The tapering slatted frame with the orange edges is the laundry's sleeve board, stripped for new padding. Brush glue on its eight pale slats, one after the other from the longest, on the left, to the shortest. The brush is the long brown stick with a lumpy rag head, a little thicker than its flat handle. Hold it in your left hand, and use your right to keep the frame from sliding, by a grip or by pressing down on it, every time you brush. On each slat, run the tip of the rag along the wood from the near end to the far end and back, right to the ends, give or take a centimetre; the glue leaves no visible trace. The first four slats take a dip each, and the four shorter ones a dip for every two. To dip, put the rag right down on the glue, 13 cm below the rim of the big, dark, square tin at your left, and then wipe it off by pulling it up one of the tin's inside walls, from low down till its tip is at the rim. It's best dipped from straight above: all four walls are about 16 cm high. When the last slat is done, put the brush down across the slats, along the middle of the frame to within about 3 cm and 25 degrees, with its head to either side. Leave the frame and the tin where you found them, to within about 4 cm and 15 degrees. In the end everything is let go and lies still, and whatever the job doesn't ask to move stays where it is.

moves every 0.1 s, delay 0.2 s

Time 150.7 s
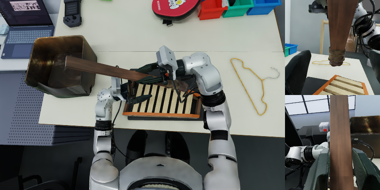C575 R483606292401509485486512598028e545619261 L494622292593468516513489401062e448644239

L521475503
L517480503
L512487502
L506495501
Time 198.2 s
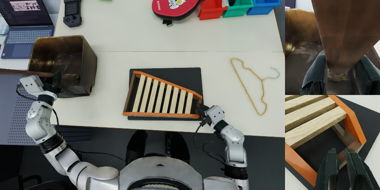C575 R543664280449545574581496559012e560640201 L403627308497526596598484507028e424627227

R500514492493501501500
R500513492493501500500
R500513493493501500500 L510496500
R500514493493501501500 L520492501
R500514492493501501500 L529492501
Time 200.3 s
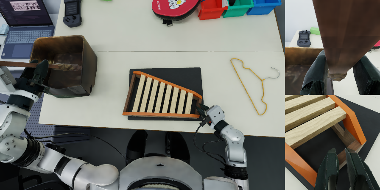C575 R543664280449545574581496559012e560640201 L425589298521517596597485481028e420611230

R500514492493501501500 L565508472508540503490
R500514492493501500500 L566509473509541502490
R500514492493501501500 L566512475508541502490
R501514492493501500500 L567518477507541503490
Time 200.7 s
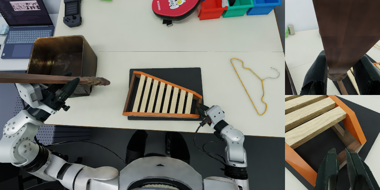C575 R543664280449545574581496559012e560640201 L450596287569512571572489432028e420618226

R501514492493502500500 L567520477506541504490
R500514492493501501500 L568521477506541503490
R500514492493501501500 L569522477505540503490
R500514492493501501500 L564522480504537502490
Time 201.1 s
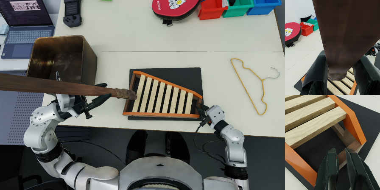C575 R543664280449544574581496559012e560640201 L474604279594512531531496405028e423622231

R500513492493501501500 L558522481503533503490
R500513492493501501500 L539524488502522502490
R500514492493501501500 L523526493501513501490
R500514492492501501500 L509522498501506500490
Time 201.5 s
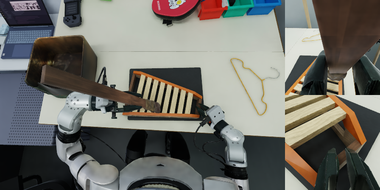C575 R543664280449544574581496559012e560640201 L492611273599514498498499400028e427625238

R500514492493501500500 L504516500502503499490
R500514492493501501500 L501511501
R500514493493501501500 L501508501
R500513493493501501500 L500502501
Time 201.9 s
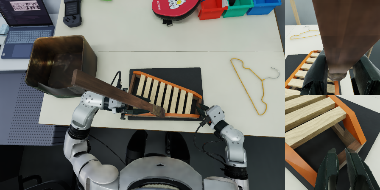C575 R543664280449544574581496559012e560640201 L494619272599515493494498400028e429628238

R500513492493501501500
R500513492493501501500
R500514492493501501500
R500514492493501501500
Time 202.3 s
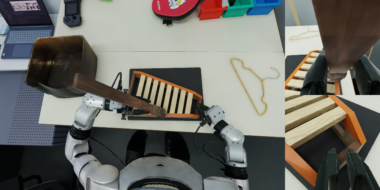C575 R543664280449544574581496559012e560640201 L494620272599514493493499400028e430630237

R500514492493501500500
R500514492492501501500
R500514492492501501500
R500514492493501501500 L501499512501496500490
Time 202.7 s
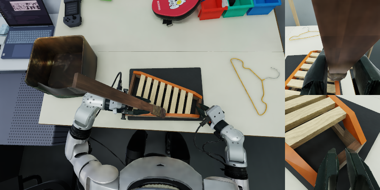C575 R543664280449544574581496559012e560640201 L494620272599514492492499400028e430629238

R500513492493501501500 L502499524501493500490
R500514492493501501500 L506499540500487500490
R500514492493501501500 L509500548499484500490
R500514492493501501500 L512500552499482500490
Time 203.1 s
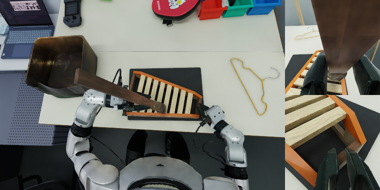C575 R543664280449544574581496559012e560640201 L496620281599514503503500400028e433629242

R500514492493501501500 L514501553500482500490
R500514492493502501500 L514500543500485500490
R500514492492502501500 L512500533500488501490
R500514492492501500500 L508500507500497501490
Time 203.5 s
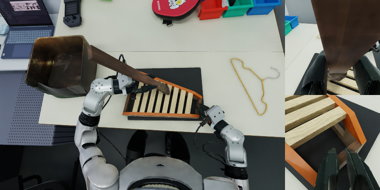C575 R543664280449544574581496559012e560640201 L501620298596514522523499403028e438629248

R500514492493501500500 L505500485500504501490
R500514492493501501500 L498500461500512501490
R501513493493501501500 L492501445499517500490
R501514492493501501500 L489500437498520500490
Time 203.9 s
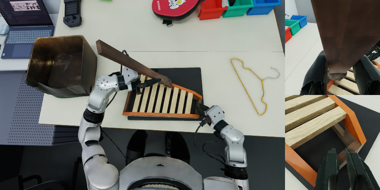C575 R543664280449545574581496558012e560640201 L502620296596515522522502402028e438629248

R500514492493501501500 L488500435498521500490
R500513492493501501500 L488500445498518500490
R500513492493501501500 L487499455498515500490
R500514492493501501500 L492490472498510500490
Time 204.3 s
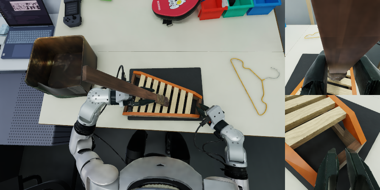C575 R543664280449545574581496558012e560640201 L496620275599515500500502400028e431629240

R501514492493501501500 L497480485499506500490
R500514492493501501500 L503469495
R500513492493501501500 L506463498
R500513492493501500500 L516479502
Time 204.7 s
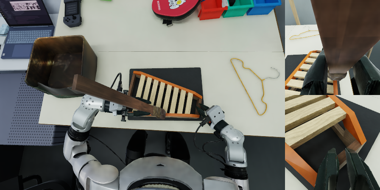C575 R543664280449544574581496559012e560640201 L495615270598516493493500400028e430628239

R500514492493501501500 L525496505
R500514492493501501500 L520515504
R500514492493501501500 L509525503
R501514492492501501500 L502523502
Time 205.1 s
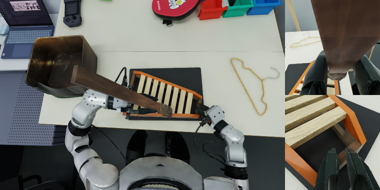C575 R543664280449544574581496559012e560640201 L501611271599515492492499400028e432626244

R500514492492501501500 L501516500
R500514492493501501500 L501510499
R500514492493502501500 L501509499
R500514492493502500500 L501504499
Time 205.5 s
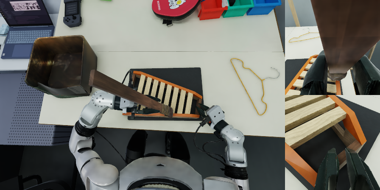C575 R543664280449545573581496559012e560640201 L502619272599516493493499400028e433629242

R500514492493501500500
R501514492493501500500
R501514492493501501500
R500514492493501501500
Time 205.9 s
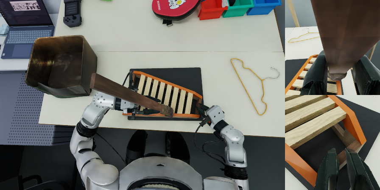C575 R543664280449544574581496558012e560640200 L502620272599515493493500400028e433630242

R500514492493501500500
R500514492493501500500
R501514492493501500500
R501513493493501500500 L501500509499496500490
R500514492493501500500 L502500520499493500490
R500514492492501500500 L505500535500487500490
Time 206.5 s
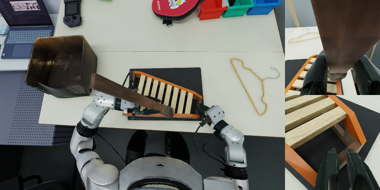C575 R543664280449544574581496558012e560640200 L502620272599514493493500400028e434631242

R501514492493501501500 L508499547501483501490
R501514492493501501500 L511500551501480501490
R500513492493501501500 L512500551500480501490
R500514492493501500500 L511500541500484501490
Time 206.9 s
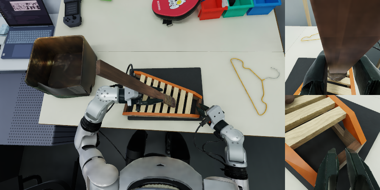C575 R543664280449544574581496558012e560640201 L506620286598514510510499401028e438631247

R500514492493501500500 L510500533500487501490
R501514492493501501500 L507500508501496501490
R501514493493501501500 L504501489501503501490
R501514492493501501500 L497500466501510502490
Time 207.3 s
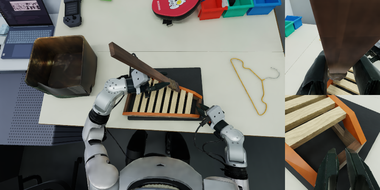C575 R543664280449544574581496558012e560640200 L510620296596514524524499403028e442631250

R500513492493501500500 L491501451500516502490
R500513493493501500500 L488500442499520501490
R501514492492501500500 L487500441498521501490
R500514492493501501500 L488500449498518501490
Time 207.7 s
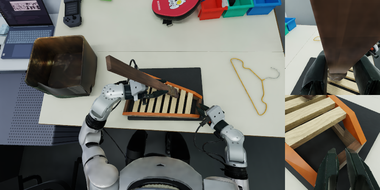C575 R543664280449544574581496558012e560640201 L507620284598515512512502401028e438631246

R500514492493501501500 L488500459499515501490
R501514492493501501500 L493490475499509500490
R500514492493501501500 L496480487499505500490
R500514492493501501500 L487466499499498499490
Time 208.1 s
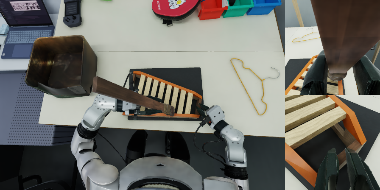C575 R543664280449544574581496559012e560640201 L502620270599516495495500400028e433630241

R500513492493501500500 L476456506501492498490
R500513492493501500500 L455461514500482498490
R501514492492501501500 L440466520499476496490
R501514492493501501500 L431469524500472496490
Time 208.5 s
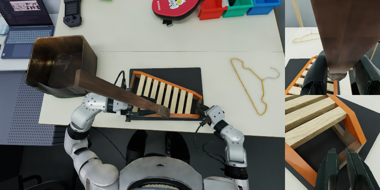C575 R543664280449545574581496559012e560640201 L495609271599517503503498400028e428625240

R501514492493501501500 L430467524501472495490
R500513493493501501500 L429466524502470496490
R500513492493501500500 L427467524501469496490
R500514492493502500500 L426468524501468496490
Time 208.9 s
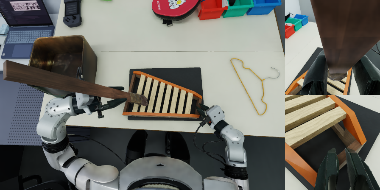C575 R543664280449544574581496559012e560640201 L470601281592515537538494408028e422619231

R500514492493502501500 L425469524501467496490
R501514492493501501500 L425470523501467497490
R501514492493501501500 L423471522500466497490
R500514492493501501500 L423472522500464497490
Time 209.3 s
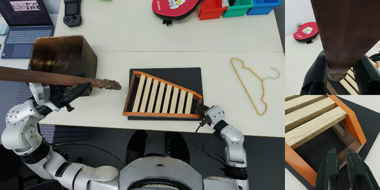C575 R543664280449544574581496558012e560640200 L445592290572513569570491429028e419611227

R500513493493501500500 L422473522500464497490
R500513492492501500500 L428488521498464497490
R501514492492501501500 L431501521497463497490
R501514492493501501500 L451529515495468498490
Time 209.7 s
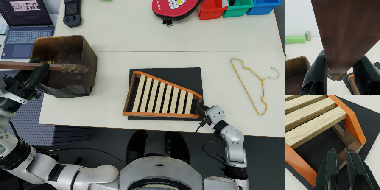C575 R543664280449545574581496558012e560640200 L418584299536512593593486466028e419605227

R501514492493501501500 L466547509495472499490
R500513493493501501500 L482558505495480501490e506550504
R500513492493501501500 L488550505498486503490e510545502
R501514492493501501500 L491547507497492505490
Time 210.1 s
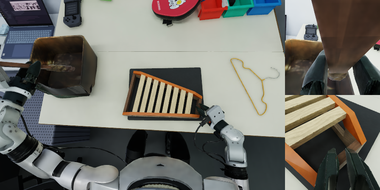C575 R543664280449545574581496558012e560640201 L405604305504522597598480501028e420613229

R501514492493501501500 L493543508496497505490
R500513492493501501500 L497530508498500505490
R500513492493501500500 L499523506499501503490
R501514492493501500500 L499513504
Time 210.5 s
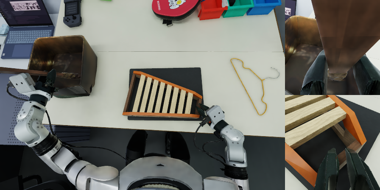C575 R543664280449544574581496559012e560640201 L403623307497529596598482508028e423624229

R501514492493501501500 L499507502502500503490
R501514492493501501500 L499502501
R500514492493501501500
R500513493493501500500
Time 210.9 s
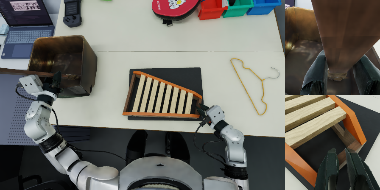C575 R543664280449544574581496559012e560640201 L403627308497527596598483508028e424627228

R500513492493501500500
R500514492492501501500
R501514492493501501500
R501514492493501501500
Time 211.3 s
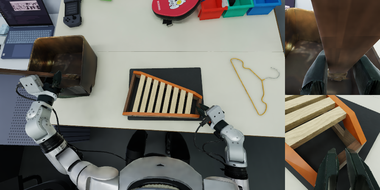C575 R543664280449545574581496559012e560640201 L403627308497527596598484507028e424627228

R500513493493501501500
R500513492493501500500
R501514492493502500500
R501514492493502501500 L509497500
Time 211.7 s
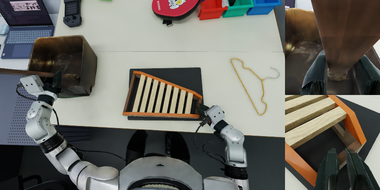C575 R543664280449544574581496559012e560640201 L403627308497527596598484507028e424627228

R501514492493501501500 L520492500
R501514492493501501500 L529492501
R500514492493501501500 L535493502501502498490
R500513492493501500500 L526480499504503498490
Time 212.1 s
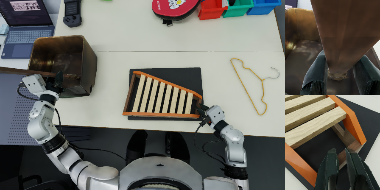C575 R543664280449544574581496559012e560640200 L408627308493530595598487511028e425629229

R500513492492501500500 L515466496506502498490
R501514492492501500500 L506452493509501499490
R501514492493501501500 L506444493511501500490
R500514492493501501500 L507444492510501500490
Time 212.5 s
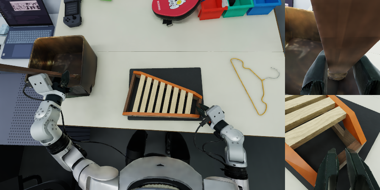C575 R543664280449545573581496558012e560640201 L412618306494527596598485511028e426628231

R500513493493501501500 L507445491510501499490
R501514492493501501500 L508448492509502499490
R501514492493501501500 L508451492508503499490
R500513492493501501500 L509450495506506499490
